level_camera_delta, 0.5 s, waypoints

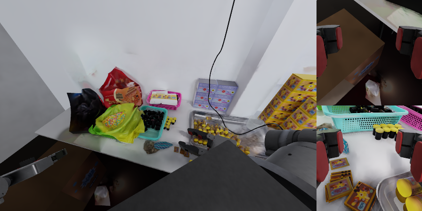R 184 662 455, -72 31 62, 62 -11 77, 106. L -667 652 316, -35 68 64, 88 1 47, 106. Base. Head -27 38. Camera 756, -1 63 78, 100 2 0

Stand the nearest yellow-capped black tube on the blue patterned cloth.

R457530586496533507500 L500500500 B500500500 E500500
